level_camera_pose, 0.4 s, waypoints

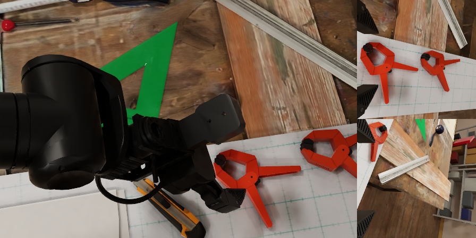R 460 622 213, -46 55 70, 84 2 54, 108. L 81 725 184, 52 84 15, 29 -1 -96, 88. Camera 814, 0 94 34, 100 0 0
R615655303454555570584502554108 L520681296552584515529499404088

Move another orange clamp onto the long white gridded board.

L502664304552584516529500404088
